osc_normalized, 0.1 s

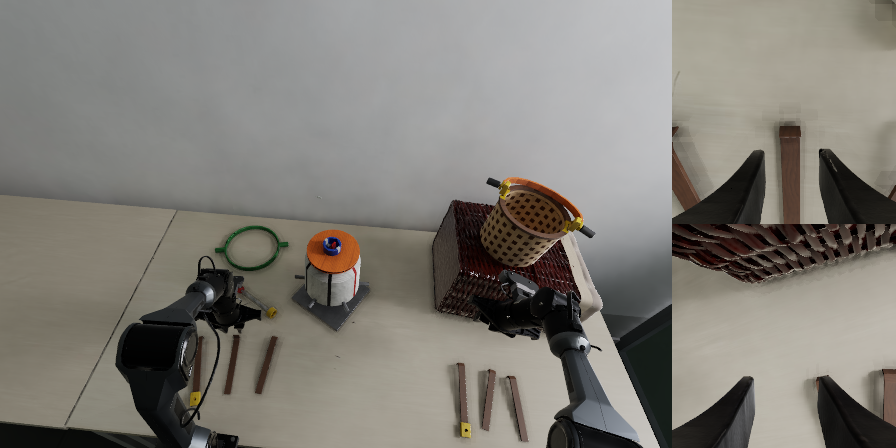R 298 -317 185, 30 18 -94, -33 -90 -28, 34. L 288 304 67, 0 0 -100, 8 -100 0, 30. Camera -111 36 962, 66 2 -75, 6 -100 3

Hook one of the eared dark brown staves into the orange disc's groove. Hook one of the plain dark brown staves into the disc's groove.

[-0.068, 0.025, -0.142, -0.058, 0.146, 0.097, 0.31, 0.000, 0.000, 0.000, 0.000, 0.000, 0.000, 0.39]
